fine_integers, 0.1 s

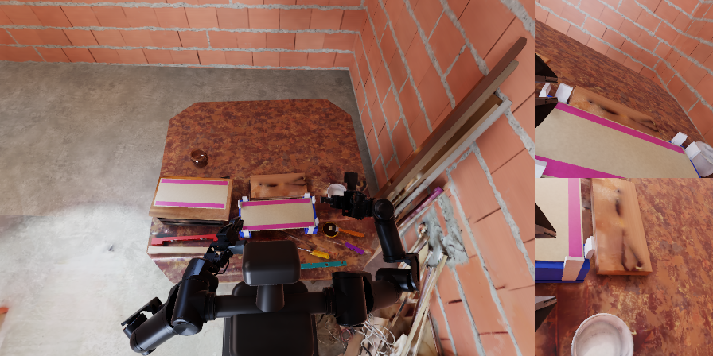R 442 -277 173, 49 35 -80, 5 -93 -38, 56. L 360 121 172, 86 -39 -32, -47 -41 -78, 14. Camera -90 4 1328, 49 -1 -87, -4 -100 -1
44240,-27661,17278,-26600,721,-7159,5623,36026,12132,17182,-17837,14913,-16122,1421

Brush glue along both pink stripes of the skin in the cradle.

44267,-28980,17004,-26120,1398,-7555,5521,36045,12172,17182,-17852,14891,-16109,1494
